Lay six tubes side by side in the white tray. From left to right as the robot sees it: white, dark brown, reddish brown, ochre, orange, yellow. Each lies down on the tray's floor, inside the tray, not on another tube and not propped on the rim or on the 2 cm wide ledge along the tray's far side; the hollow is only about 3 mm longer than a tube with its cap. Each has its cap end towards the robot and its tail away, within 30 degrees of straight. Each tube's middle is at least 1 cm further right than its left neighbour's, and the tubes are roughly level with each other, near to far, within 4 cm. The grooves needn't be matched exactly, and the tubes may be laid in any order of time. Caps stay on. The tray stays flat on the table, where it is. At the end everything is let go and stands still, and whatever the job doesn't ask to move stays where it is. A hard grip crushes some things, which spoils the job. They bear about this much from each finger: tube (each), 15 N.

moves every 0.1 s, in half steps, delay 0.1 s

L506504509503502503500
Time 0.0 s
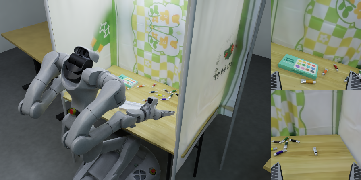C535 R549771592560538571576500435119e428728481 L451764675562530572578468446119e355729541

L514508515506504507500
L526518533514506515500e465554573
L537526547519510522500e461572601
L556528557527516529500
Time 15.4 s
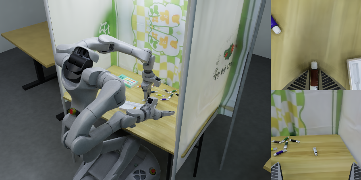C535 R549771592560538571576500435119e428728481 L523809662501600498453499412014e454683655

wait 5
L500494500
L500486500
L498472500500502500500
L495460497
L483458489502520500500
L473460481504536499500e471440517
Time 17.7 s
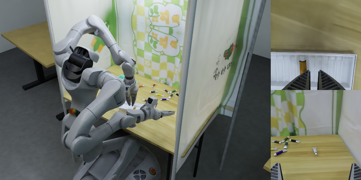C535 R549771592560538571576500435119e428728481 L494803640502600510405499532013e439656660

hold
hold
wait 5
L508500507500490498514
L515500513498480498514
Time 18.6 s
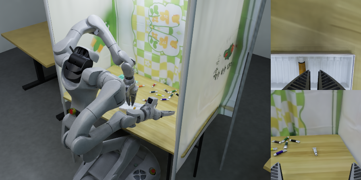C535 R549771592560538571576500435119e428728481 L494803640503599510405499532016e439656660

L528500523493458497507
L538500533493440495500
L546502543493426495500
L553504546491420496500
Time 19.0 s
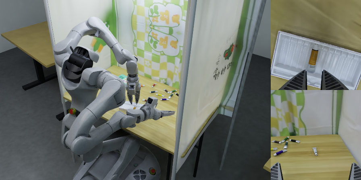C535 R549771592560538571576500435119e428728481 L501802645503600507400503499026e439661662

L554504550489414498500
L554506550490412500500e522568505
L549508547492418502500e530568497
L535516537489422505500
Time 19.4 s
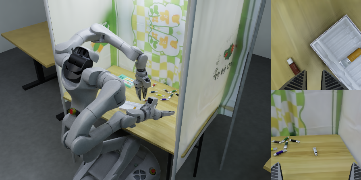C535 R549771592560538571576500435119e428728481 L515800657503600503418505442026e443671663

L531512528490436502500
L528508523494448501500
L514508507497470503500
L504506499497488503500e517498484
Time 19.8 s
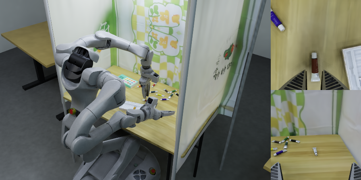C535 R549771592560538571576500435119e428728481 L521801664502600500449501414026e449679659

L501504494e508490490
L504496501
L502498498
hold
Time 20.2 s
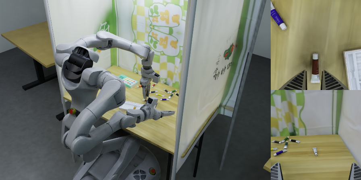C535 R549771592560538571576500435119e428728481 L522802664501600499452500413026e451679658

L499500496
hold
hold
hold
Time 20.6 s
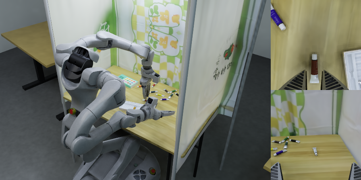C535 R549771592560538571576500435119e428728481 L521802663501600498452499412026e451679657

hold
L504502499
L505504497
L508512492
L508518492
L505524495
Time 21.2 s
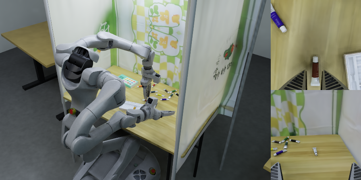C535 R549771592560538571576500435119e428728481 L523803663501600498452499412026e452679656

L502526498e512504489
L500526500e510500490
L506516501
L504512501502500500492
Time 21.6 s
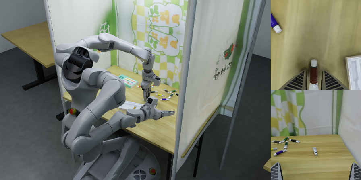C535 R549771592560538571576500435119e428728481 L523808663501600498452499412026e454681655

L500512498500500500492
L497508497500500500491
L500504498500500500495
L499504496
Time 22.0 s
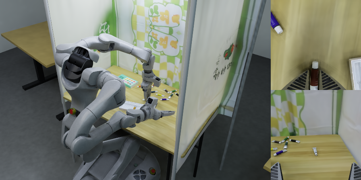C535 R549771592560538571576500435119e428728481 L524809663501600499452500412014e455681654

L497504497
L499502496
L499502496
L499502496
L499502496
L497502497
L497502497
L499502496
L499502496
L497502497
L498502498
L499502496
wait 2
L498502498
L498494498
L499486496
L497472497500502500500
L498460498500504500500
L486458491502520500500
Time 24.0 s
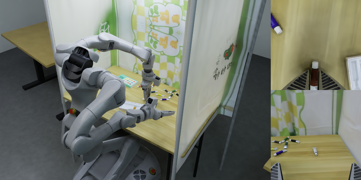C535 R549771592560538571576500435119e428728481 L523806662501600499451499413014e454679655

L476460483504536499500
L462472476506556499500e463438518
L454482469508568498500e459438519
L449486462508578498500
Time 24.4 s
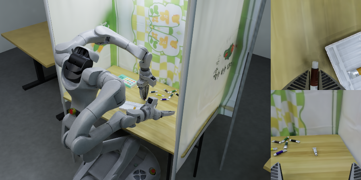C535 R549771592560538571576500435119e428728481 L516801657501600501427501432014e448670658

L441490456508584500500
L439494454509586502500
L441498454507586503500
L447502456507576503500e482470500
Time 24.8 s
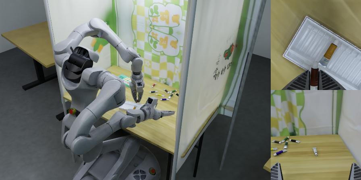C535 R549771592560538571576500435119e428728481 L504802648502600506401503486014e442660660

L452502459507566505500e489478496
L461506472505548505500
L473504481505534503500
L490500490502518500500
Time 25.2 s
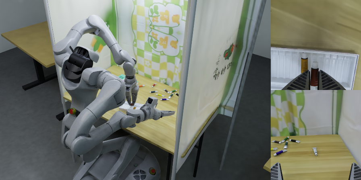C535 R549771592560538571576500435119e428728481 L495803641502600509404499527014e440656659

L499498496500506500500
L502498502
L503498503
hold
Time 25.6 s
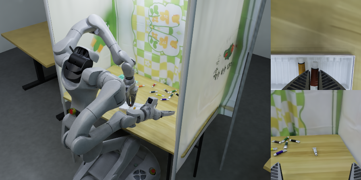C535 R549771592560538571576500435119e428728481 L494803640502600510405499532014e440655658

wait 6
L500502500
L502504500
L502510500
L502514500500502498500
L497518497
L496518491
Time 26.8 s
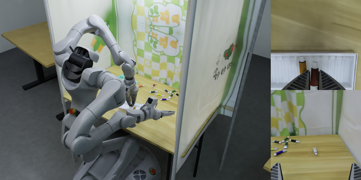C535 R549771592560538571576500435119e428728481 L495804640503599510406500533014e441656658

L494518491
L497518495
L497514497
L498510498
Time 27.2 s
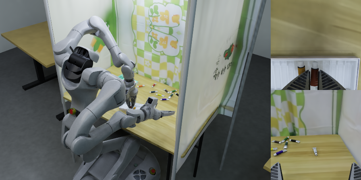C535 R549771592560538571576500435119e428728481 L494807639503599510406500533014e442658658

L498506500502498500506
L500504500500498500506
L499504496
L499502496
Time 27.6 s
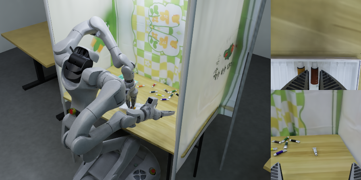C535 R549771592560538571576500435119e428728481 L494808640503599510406500533018e442658658

hold
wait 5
L498494498
L498486498
L500472502
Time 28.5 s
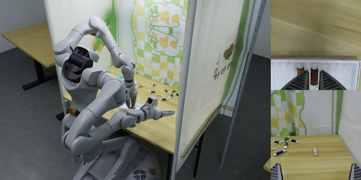C535 R549771592560538571576500435119e428728481 L494808639503599510405500532019e442658659

L501462504502502500500
L506460529502510500500
L511464551502516502500
L523474587504524501508
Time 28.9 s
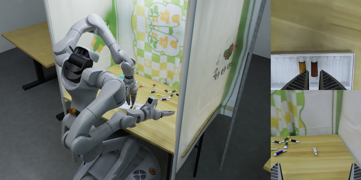C535 R549771592560538571576500435119e428728481 L494801642503600509407499537019e439654659

L528486607504530501508
L529492625502534502505e479520525
L533494632502536502500e487532525
L528502637503538503500
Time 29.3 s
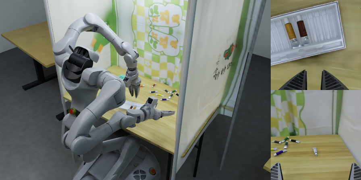C535 R549771592560538571576500435119e428728481 L501799664505599511418498557026e435655661

L530504637505540503500
L527508631505538503500
L527512623503536503500
L523514605503532503500
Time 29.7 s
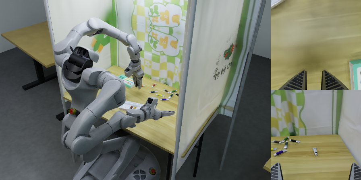C535 R549771592560538571576500435119e428728481 L507799693507599512438495578026e440664662

L517518588503526505500e561572472
L512516557501518504500
L503518530498510502500
L503510514
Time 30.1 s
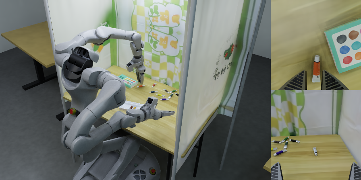C535 R549771592560538571576500435119e428728481 L511801709508599512452493587026e450675658

L501504504
hold
L499500504
L499500504
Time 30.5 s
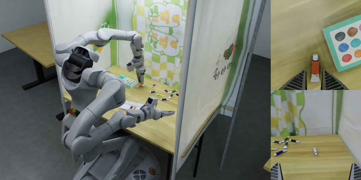C535 R549771592560538571576500435119e428728481 L512802710508599511453494588026e452678656

L497500505
hold
hold
hold
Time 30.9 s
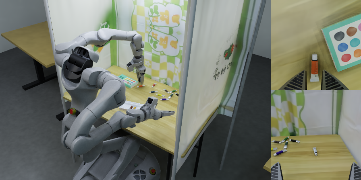C535 R549771592560538571576500435119e428728481 L512802710508599512453493588026e453678656

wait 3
L498502498
L496504499
L496508501
L498514498502500500500
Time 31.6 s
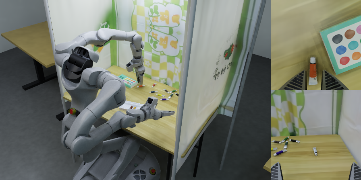C535 R549771592560538571576500435119e428728481 L510803710507599512454492588026e452678657

L500520498
L503522495
L503524497
L504522499
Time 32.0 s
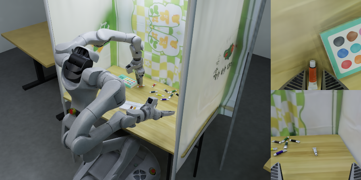C535 R549771592560538571576500435119e428728481 L509806710507599513454491588026e451679657

L504516499500500498491
L502512500500500498491
L500506502500500500491e510508490
Le512506489
